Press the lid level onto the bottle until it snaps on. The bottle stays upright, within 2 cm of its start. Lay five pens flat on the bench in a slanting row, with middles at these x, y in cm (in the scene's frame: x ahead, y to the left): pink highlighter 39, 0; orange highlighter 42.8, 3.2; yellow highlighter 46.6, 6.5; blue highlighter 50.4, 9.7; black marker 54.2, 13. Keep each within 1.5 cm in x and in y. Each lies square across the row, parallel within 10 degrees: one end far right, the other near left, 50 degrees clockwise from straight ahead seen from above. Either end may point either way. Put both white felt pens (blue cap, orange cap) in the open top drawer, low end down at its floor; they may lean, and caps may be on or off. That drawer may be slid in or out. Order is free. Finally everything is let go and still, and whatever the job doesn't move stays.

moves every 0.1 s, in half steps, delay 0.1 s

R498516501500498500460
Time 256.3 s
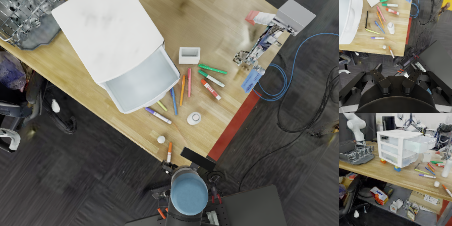C585 R508712222501600501588500452085

R496530502502496499460
R490566503502490499460
R486590503504486500466
R480622504504482500482
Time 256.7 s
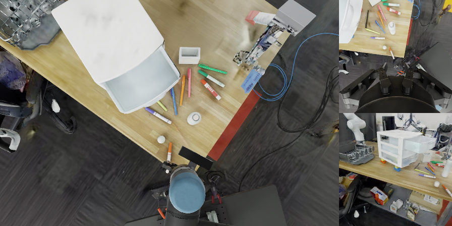C585 R507719223501600503589500455048

R478634505504480500492
R477644504504478498500
R477644504504478498500
R476646502505478497500
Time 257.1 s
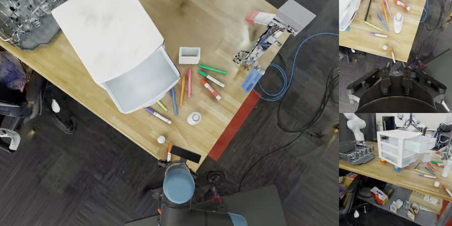C585 R503743225501600506594501467035

R477644504504480498500
R478644501504480498500
R479644503504480498500
R481634499504480498500
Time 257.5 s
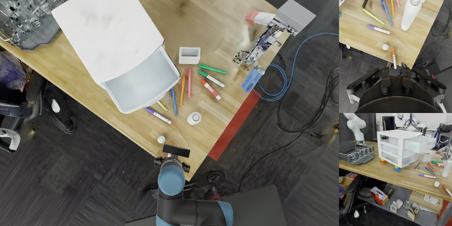C585 R499768227501599510598501479035

R484620500504484498500
R490586499502490499500
R494564497
R499530494
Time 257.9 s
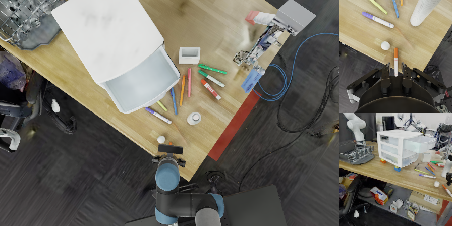C585 R497787228501599513599500488035

R498516492
R499502494
R499502494
R500502496
R500502496
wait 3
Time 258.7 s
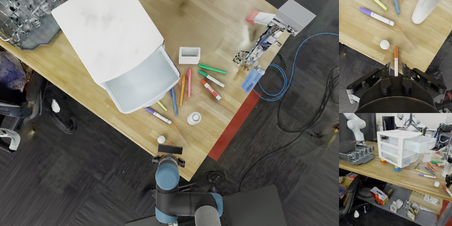C585 R497790227501599513599500488035

hold
R501514502
R502528504499498498500
R502546504
R504554503500496500500
R502548504
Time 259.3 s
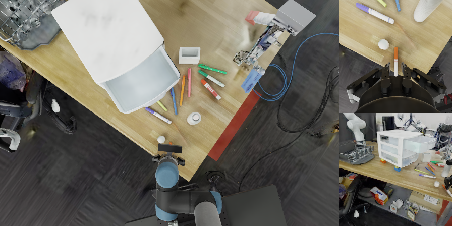C585 R497795228502599512599499489035

R501538502
R501516502499500498465
R500506500499500498465
R500498500500500500466
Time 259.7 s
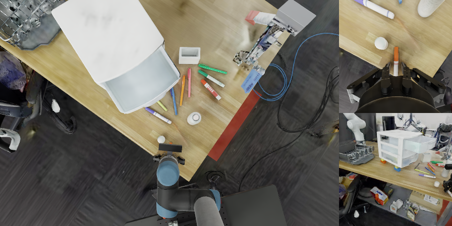C585 R497801228502599512600500490026

R498500501500500500482
R501500502500500500487
R501500502500500500487
R501500502500500500487
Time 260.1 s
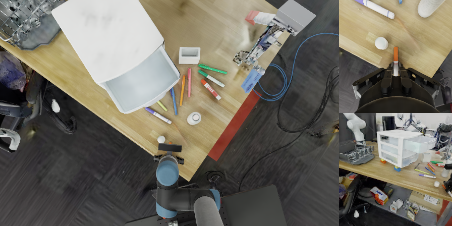C585 R497801228502599512600499490014

hold
hold
hold
hold
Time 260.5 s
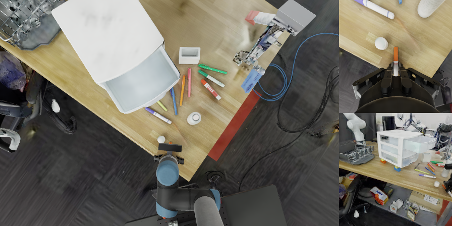C585 R497801228502599512600499490014

R500482500
R501464502
R503426519503504501490
R506402536504508500490
R507376558506510499490
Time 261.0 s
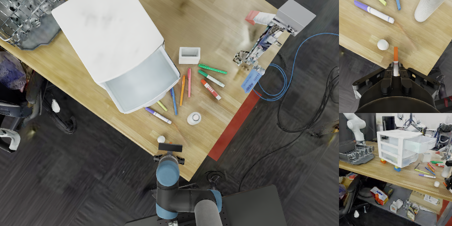C585 R498793229502599512599499489014

R507368567506510499490
R508364576506510499490
R508364576506512499490
R505366579506512499490
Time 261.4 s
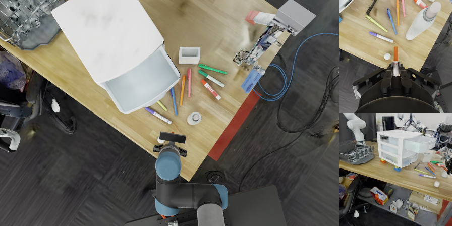C585 R499770241503599515598499483014

R503366580504510500490
R499370585504508500490
R497372586504508500490
R490380594504508500490
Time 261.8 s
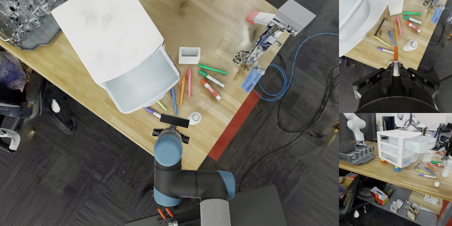C585 R499746256505598518597500477014

R487388601502506499490
R475408616
R466422624497500499490
R453452633494498501490
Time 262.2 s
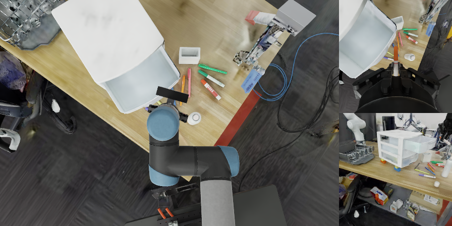C585 R496727275506598519596500473014

R447470636492496502490
R447496623490494503490
R451508607492492502490
R466530567494494501490
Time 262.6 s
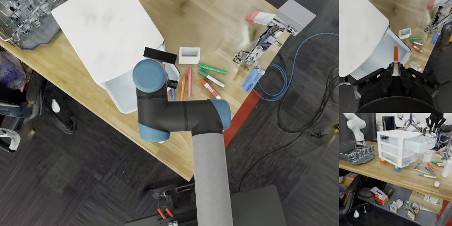C585 R488722299504599514597500476014

R478542539
R492572511
R496596505
R499596498
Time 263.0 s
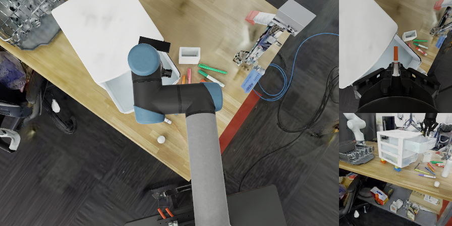C585 R484731306503599513598499478014

R497580499
R499554498
R499542498
R499520498
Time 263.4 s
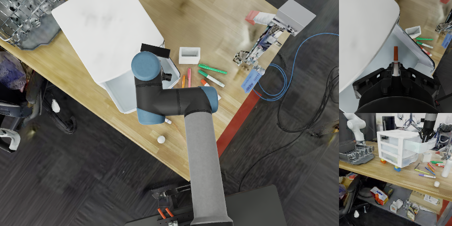C585 R484744306503599513598500478014

R499510498
R499504498
R499504498
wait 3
R500500500498498501514
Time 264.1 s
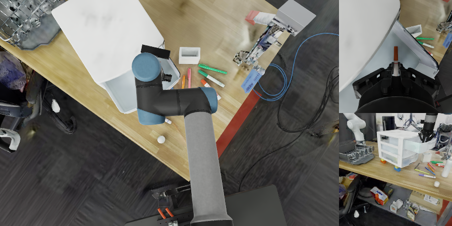C585 R484746306503599512598499478014

R498500501498498501512
R500480500500500500512
R500462500
R501418502
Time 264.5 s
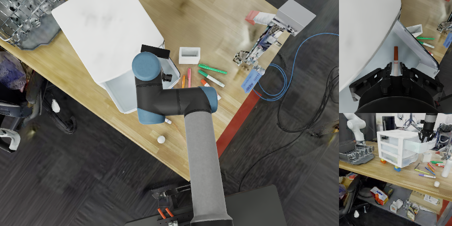C585 R484745306503599512598500478026

R499390503
R502386499500498500500
R503408494501496502500
R516442466501482502509
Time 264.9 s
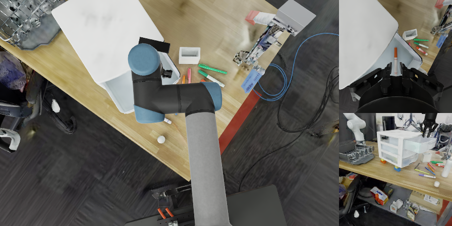C585 R484729305503599511598499479026

R527464442502470504509
R544488402505448504509
R553500381506434506500
R554536370507420505500
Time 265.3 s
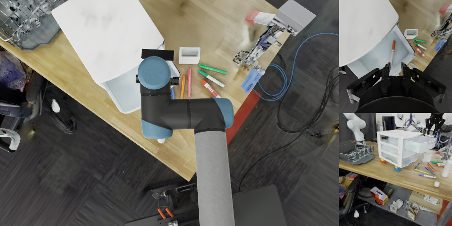C585 R489724293498599512600502501035

R546564376509416504500
R531606403511420503500
R520626425511426503500
R508646452510436501500
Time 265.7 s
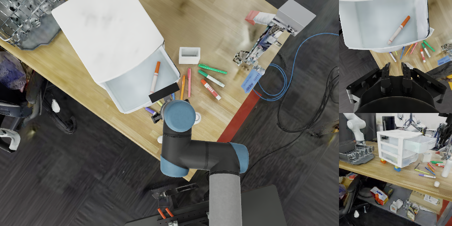C585 R497739273489598514587503550035

R505650463510442501500
R506654478507450501500
R511656483505456502500
R512648493502466504500
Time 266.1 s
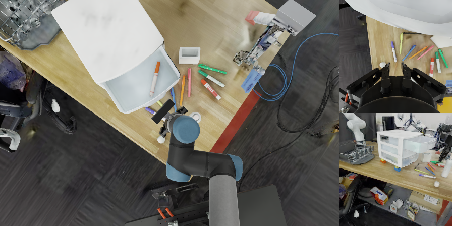C585 R498766266483597514564500577035

R510638497502472504500
R498598505499482503500
R489568509500490500500
R489528509
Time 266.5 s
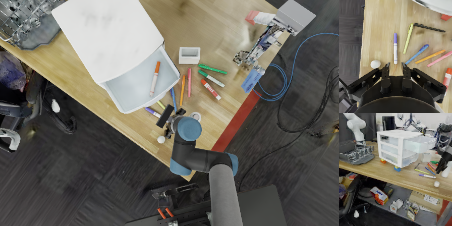C585 R498789266479597512550500586035

R496512505
R500498504
R500496504
R501498502
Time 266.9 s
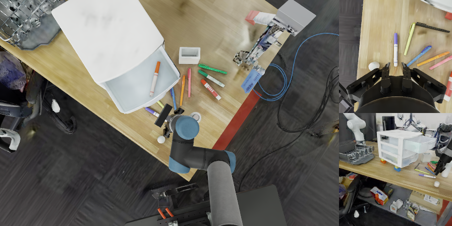C585 R497791267479597512550500587035

hold
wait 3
R491510505
R483522507
R470538512500502500500
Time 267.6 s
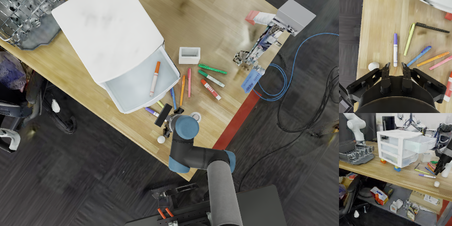C585 R496792267479597512550500587035

R467546514
R469542515
R479534512
R489516506500500500465
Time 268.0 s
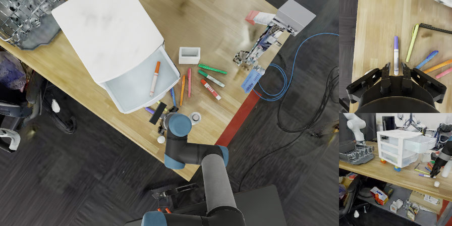C585 R491799269479597512550500586035

R496504502500500500465
R500498500500500500466
R500500500500500500482
R500500500500500500487
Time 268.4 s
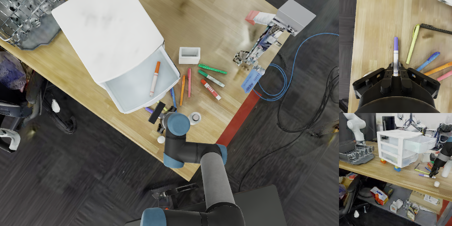C585 R490800270479597512550500586014

R500500500500500500487
R509488495500502500487
R518474490
R527442478500516500490
R531420469499528498490
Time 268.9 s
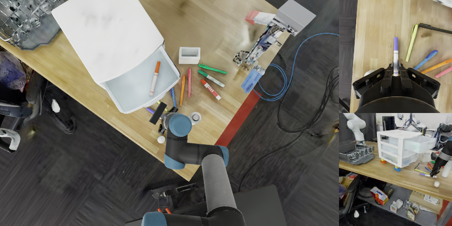C585 R492797269479597512552500586014

R532388462496554497490
R529374461496570497490
R526358468497582499490
R524356473499584498490
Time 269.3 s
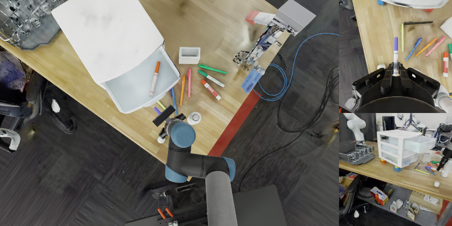C585 R498777263485598517577501563014

R518350483500586500490
R513350491500586500490
R501350506501582502490
R494352517501580502490
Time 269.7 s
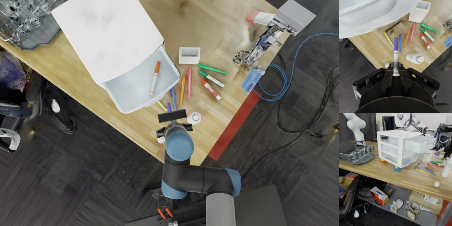C585 R501751260496598521599501514014

R468362541501574502490
R449372556499570503490
R421404576496554502490
R409428587495544503490
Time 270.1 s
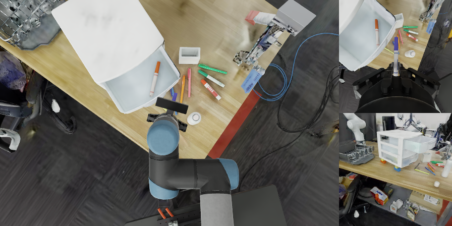C585 R495726267505598521595502469014

R396462596492530502490
R392478598490524503490
R401500586489514501490
R414508577489510501490
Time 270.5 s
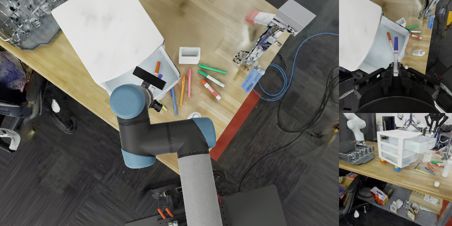C585 R476719284507599515587501451014

R448528547494504501490
R470540528
R489574506
R493598504
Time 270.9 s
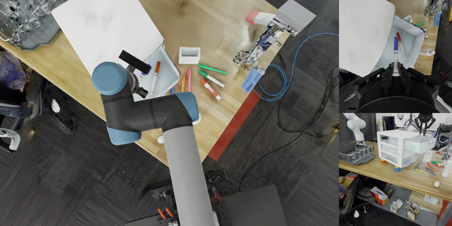C585 R467724293507599511586500448014

R499598498
R499580498
R499554498
R499542498
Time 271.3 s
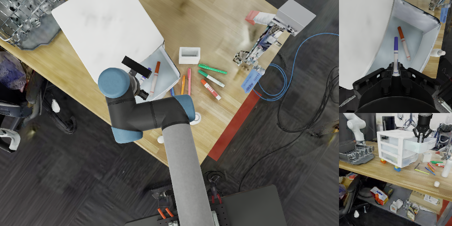C585 R467738293506599511586500448014

R499522498
R499512498
R499506498
R499506498
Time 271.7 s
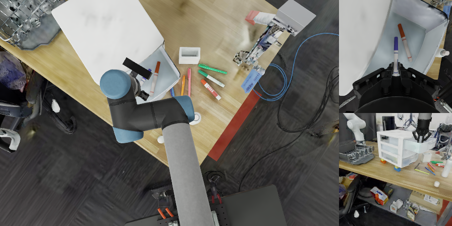C585 R467742293507599511586500448014

R499506498
R499506498
hold
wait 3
R500500500498500501514
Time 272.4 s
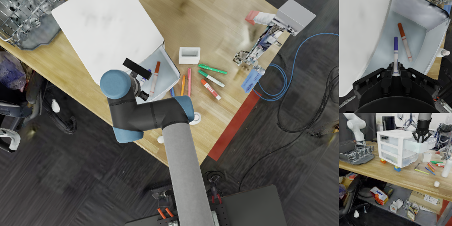C585 R467742293507599511586500448014

R500498500498500501512
R500480500500500500512
R501462502500500500505
R501422502
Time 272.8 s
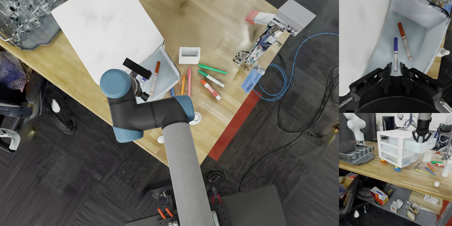C585 R467741292506599510586500448026

R501392502
R509376495503496501474
R517384489503492501474
R547422461504474507475
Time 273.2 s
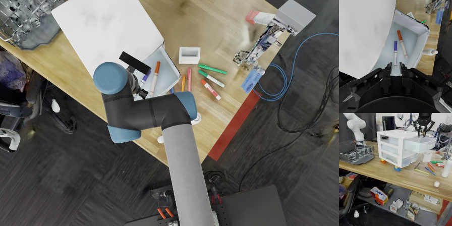C585 R467725292506599510586500449017

R570454441506460511491
R593482419509446511500
R598486416510444510500
R588508424510450510500
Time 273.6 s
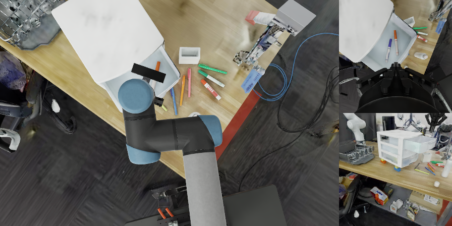C585 R480717281497599514596506473001

R575526438510458510499
R541568466507476505499
R520598487504488503499
R493594516
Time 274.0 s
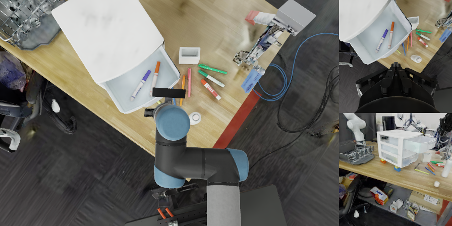C585 R491725271489598517599512496001

R481570531
R473532542
R475514541
R473498547
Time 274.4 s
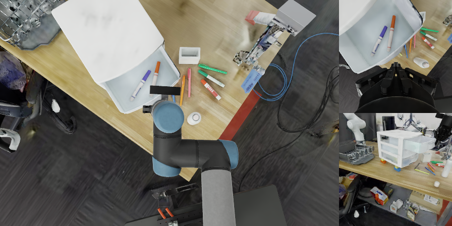C585 R488738276488598517599512497001

R469496551
R453496576
R443496595
R440496599
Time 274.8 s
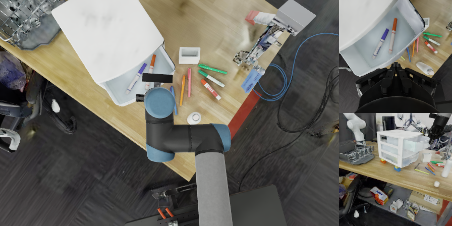C585 R481738287488598517599512497001

R447496586
R462496560
R473496542
R488496520
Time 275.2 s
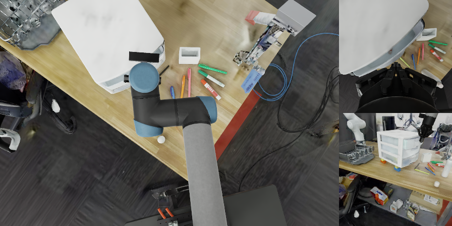C585 R472738301488598517599512497001

R494496510
R501496502
R501496502
R501496502
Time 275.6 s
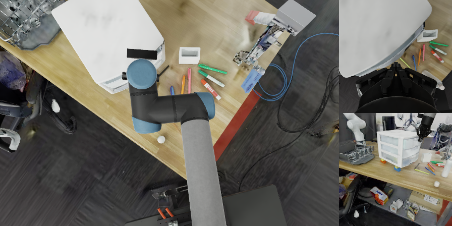C585 R471738303488598517599512497001

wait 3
R510498485
R520498471
R535516460499498498499
R542532463
R557570471495492496531
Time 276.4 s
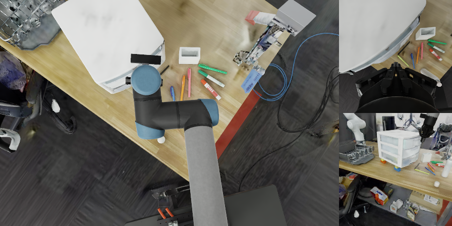C585 R475739298489598517599512497001

R568596478494490494531
R578622484491486491530
R581630485489486492518
R576638488486484492506
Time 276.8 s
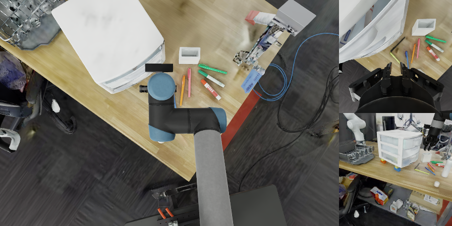C585 R487756295492599512600508503029

R573642492485484490500
R558634498486484487500
R549624498487486489500
R527594499492490493500
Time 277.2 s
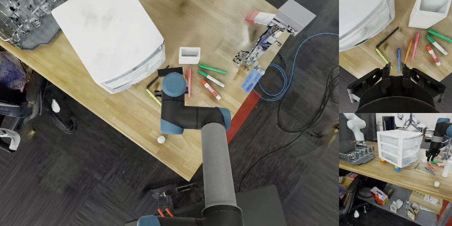C585 R499780294498600503599502513032

R515570498495496496500
R505536497
R503518496
R500504496
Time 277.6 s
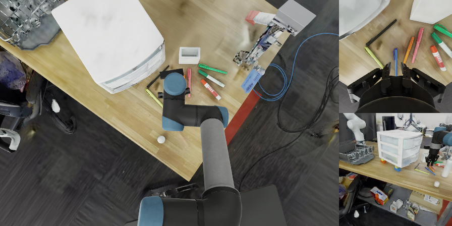C585 R502791294501600500599499516032

R501504497
R501504497
R501504497
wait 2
R500514500
R500526500
R500542500498498501500
R499548498
